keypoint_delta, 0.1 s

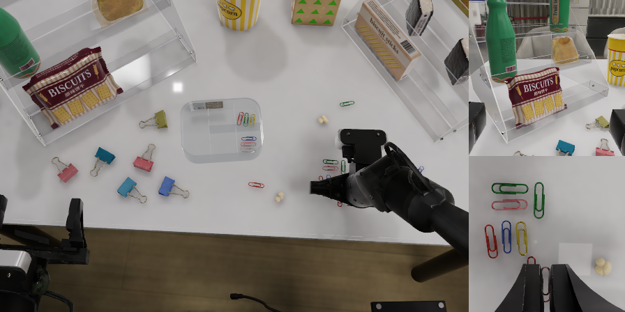R 202 818 248, 1 98 22, 100 0 -5, 4. L -277 672 183, 5 3 100, 100 6 -5, 90. Camera 850, 0 93 36, 100 0 0

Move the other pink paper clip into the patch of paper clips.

R500509502505501498496501498 L500500500
